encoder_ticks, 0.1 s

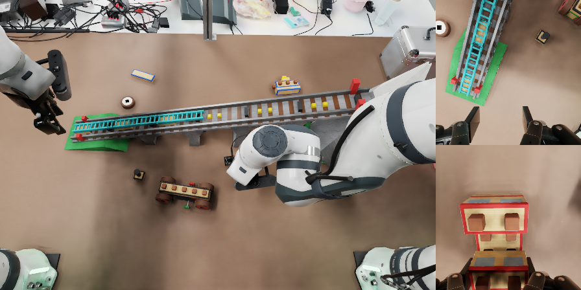R joints 57 19 -6 -137 -37 166 -103, 339 -110 40, 27 5 -96, -15 99 1, 64. L joints -6 -28 -14 -150 -7 122 55, 363 398 252, 0 0 -100, -94 -35 0, 57. Camera -1 -5 847, 45 -3 -89, 0 -100 3
2691,2268,1980,484,1632,3935,872,64,1977,1725,1893,345,1966,3439,2678,57

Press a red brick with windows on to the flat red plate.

2680,2242,1996,470,1652,3921,849,24,1977,1725,1893,345,1966,3439,2678,57
